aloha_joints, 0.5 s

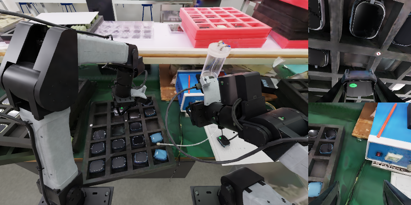R joints 20 38 31 -32 2 1, 240 -148 172, 74 24 -63, 31 -95 0, 55. L joints -23 113 86 -76 -11 42, 306 135 85, -11 25 -96, -92 -40 0, 37. Camera -62 2 516, 69 -2 -72, -1 -100 1
[-0.397, 1.967, 1.505, -1.318, -0.189, 0.738, 0.38, 0.344, 0.670, 0.547, -0.551, 0.027, 0.018, 0.56]

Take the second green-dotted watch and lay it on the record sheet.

[-0.414, 2.065, 1.702, -1.476, -0.072, 0.275, 0.31, 0.344, 0.670, 0.547, -0.551, 0.027, 0.019, 0.57]
